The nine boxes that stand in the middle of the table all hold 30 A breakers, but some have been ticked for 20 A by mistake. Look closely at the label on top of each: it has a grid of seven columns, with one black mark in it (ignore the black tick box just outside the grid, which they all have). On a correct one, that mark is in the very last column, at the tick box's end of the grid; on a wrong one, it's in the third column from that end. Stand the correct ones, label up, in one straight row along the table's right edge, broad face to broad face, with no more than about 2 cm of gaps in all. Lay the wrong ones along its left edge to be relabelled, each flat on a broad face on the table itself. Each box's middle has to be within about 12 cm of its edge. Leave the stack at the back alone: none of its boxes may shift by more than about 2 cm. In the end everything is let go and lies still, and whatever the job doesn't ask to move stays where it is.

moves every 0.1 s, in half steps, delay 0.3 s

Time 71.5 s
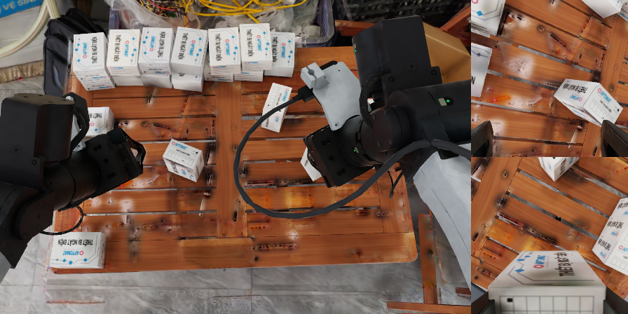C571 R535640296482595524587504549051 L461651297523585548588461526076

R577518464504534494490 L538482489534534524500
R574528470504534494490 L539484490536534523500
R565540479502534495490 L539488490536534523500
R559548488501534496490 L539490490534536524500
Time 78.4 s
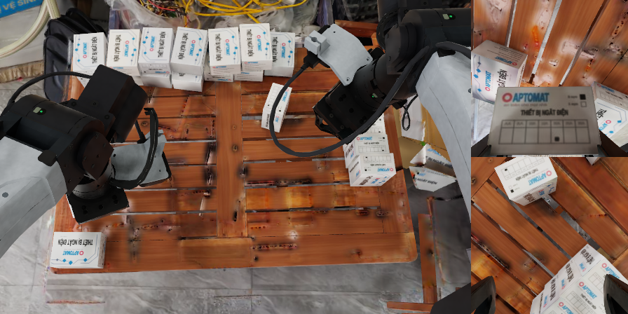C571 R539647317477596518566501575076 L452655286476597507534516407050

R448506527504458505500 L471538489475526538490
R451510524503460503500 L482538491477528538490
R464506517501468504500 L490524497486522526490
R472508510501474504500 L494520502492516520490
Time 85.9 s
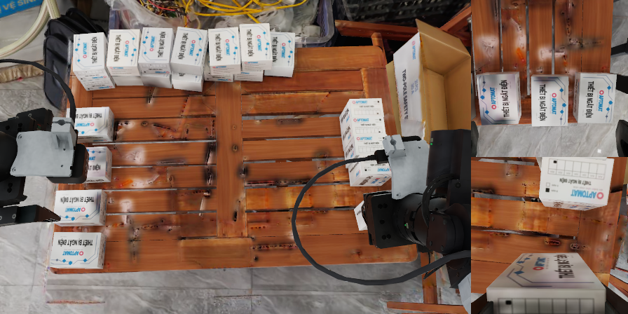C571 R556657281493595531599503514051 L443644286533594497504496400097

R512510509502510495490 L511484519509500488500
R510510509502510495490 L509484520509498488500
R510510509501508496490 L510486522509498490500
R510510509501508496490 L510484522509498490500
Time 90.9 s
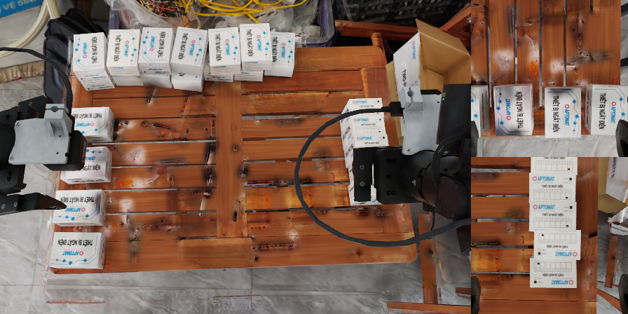C571 R556644294496590543600501507098 L445643290540591500504499400097

R514466504509504497500
R515464505511504496500
R513466506511504496500
R513466506511506496500
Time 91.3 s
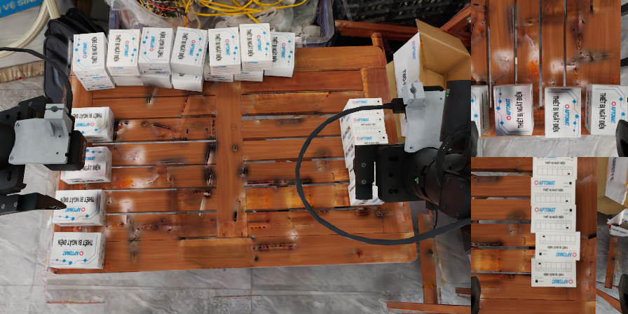C571 R556643294495590543600502508098 L445643290540591500504499400097

R515466505512506498500
R515466505511506496500
R513466506511504496500
R513466506511504496500
R513466506511504496500
R515466505511506496500
R515466505511506496500
R513468506509506497500
R515472505509506497500
R514474504508504497500
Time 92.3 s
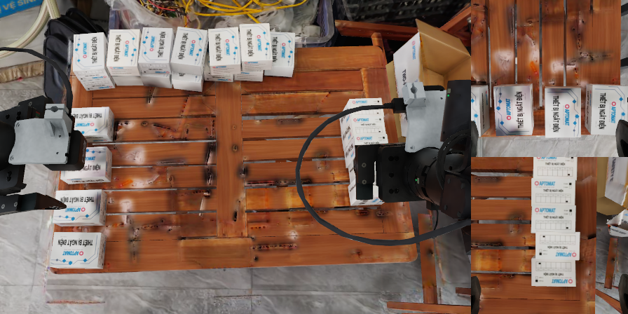C571 R556642294495590544600501508098 L445643290540591500504499400097

R514476504508504497500
R512476504508504497500
R510476503508504497500
R510476503508504497500
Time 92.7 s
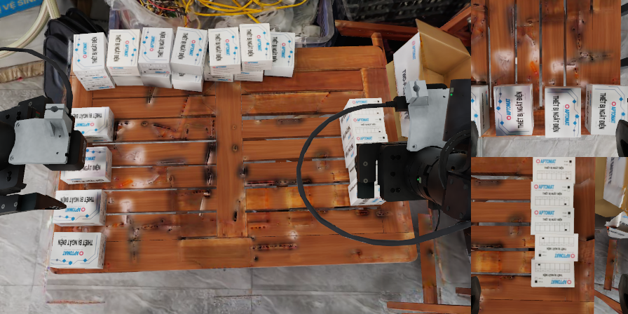C571 R557642294495589545600501508098 L445643290540591500504499400097

R510476503508504497500
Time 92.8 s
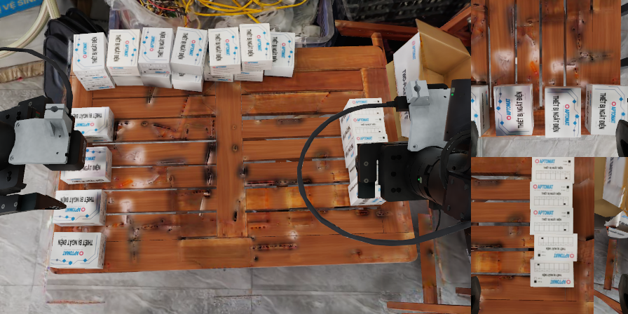C571 R557642294495589545600501507098 L445643290540591500504499400097

done
